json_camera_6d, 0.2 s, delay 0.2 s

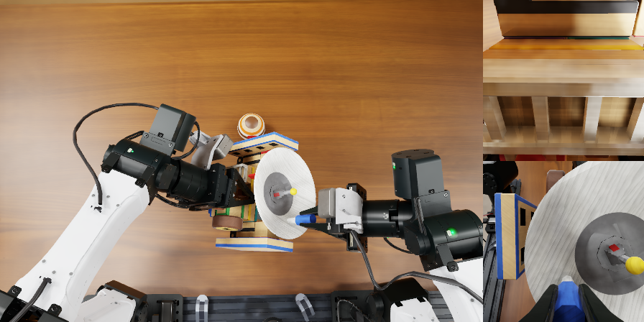R 110 97 678, -87 7 49, 7 -96 27, 17. L -8 70 737, 73 32 60, 67 -15 -73, 63. Camera 903, 0 -31 -95
{"right": {"position": [0.110, 0.097, 0.678], "rotation": [-0.493, -0.275, -0.825, 0.074, -0.959, 0.275], "gripper": 0.017}, "left": {"position": [-0.008, 0.070, 0.737], "rotation": [0.142, -0.936, 0.322, 0.668, -0.149, -0.729], "gripper": 0.063}}

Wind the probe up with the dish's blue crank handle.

{"right": {"position": [0.127, 0.084, 0.707], "rotation": [-0.508, -0.234, -0.829, 0.049, -0.969, 0.244], "gripper": 0.002}, "left": {"position": [-0.010, 0.073, 0.736], "rotation": [0.158, -0.938, 0.308, 0.654, -0.135, -0.744], "gripper": 0.053}}
